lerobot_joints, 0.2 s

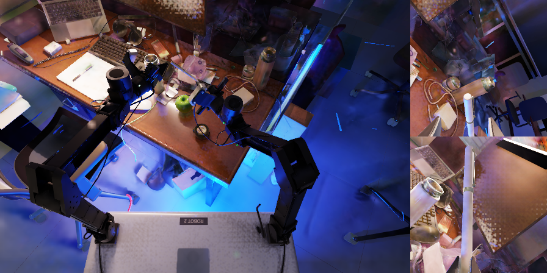R joints 29 105 64 48 -7 -48, 479 -17 248, 80 59 10, 34 -59 73, 8. L joints -16 90 75 10 19 -54, 476 104 317, 81 -57 -11, -25 -51 83, 38. Camera -111 -26 872, 50 -2 -87, 0 -100 2
{"right_j1.pos": 29.1, "right_j2.pos": 104.7, "right_j3.pos": 64.5, "right_j4.pos": 47.5, "right_j5.pos": -7.3, "right_j6.pos": -47.6, "right_grip.pos": 9, "left_j1.pos": -16.4, "left_j2.pos": 89.9, "left_j3.pos": 75.1, "left_j4.pos": 10.4, "left_j5.pos": 18.9, "left_j6.pos": -53.9, "left_grip.pos": 43}

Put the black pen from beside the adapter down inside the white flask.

{"right_j1.pos": 29.1, "right_j2.pos": 104.7, "right_j3.pos": 64.5, "right_j4.pos": 47.5, "right_j5.pos": -7.3, "right_j6.pos": -47.6, "right_grip.pos": 0, "left_j1.pos": -17.3, "left_j2.pos": 95.1, "left_j3.pos": 77.8, "left_j4.pos": 15.0, "left_j5.pos": 19.5, "left_j6.pos": -53.7, "left_grip.pos": 38}
